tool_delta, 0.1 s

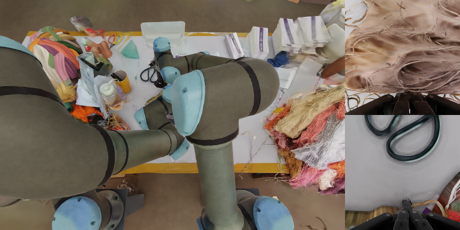R -45 790 553, 0 100 0, 77 0 64, 0. L -2 789 305, 0 100 -1, 83 1 55, 0. Camera 813, 0 91 42, 100 0 0

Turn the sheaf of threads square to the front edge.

R488500499500500513500 L503474501500500513501
